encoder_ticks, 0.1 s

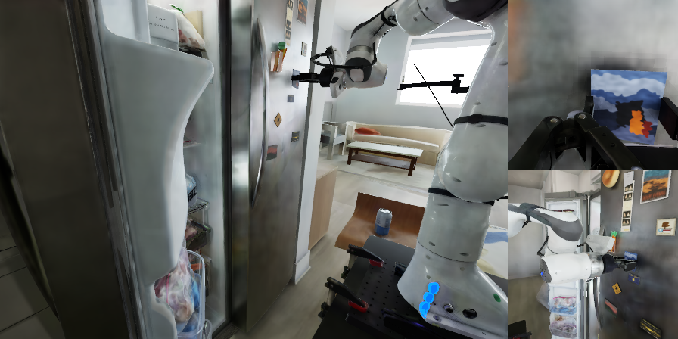R joints 0 -7 -39 -118 108 137 59, 593 -366 1305, 100 3 -3, 3 -100 -5, 64. Camera 79 651 1241, 55 -78 -30, -81 -59 3
2046,1965,1601,704,3271,3610,2720,64

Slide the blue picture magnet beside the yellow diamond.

2031,2004,1570,631,3360,3511,2600,48
